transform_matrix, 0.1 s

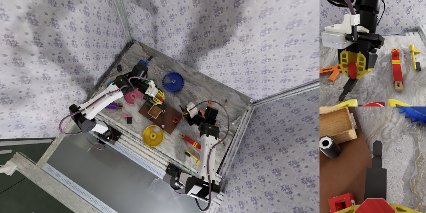R 371 -123 169, 22 65 -72, 92 -38 -6, 17. L 331 39 307, -3 -97 -25, -100 3 -1, 19. Camera 168 -44 942, 20 11 -97, 50 -87 0
right matrix: 0.314 0.923 0.222 0.371 0.655 -0.380 0.653 -0.123 0.687 -0.059 -0.724 0.169; gripper: 0.017
left matrix: -0.013 -1.000 -0.027 0.331 -0.250 0.029 -0.968 0.039 0.968 -0.006 -0.250 0.307; gripper: 0.019

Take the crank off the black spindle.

right matrix: 0.347 0.864 0.366 0.405 0.594 -0.504 0.627 -0.130 0.726 0.000 -0.688 0.144; gripper: 0.000
left matrix: -0.011 -1.000 -0.027 0.331 -0.249 0.029 -0.968 0.039 0.969 -0.004 -0.249 0.307; gripper: 0.000
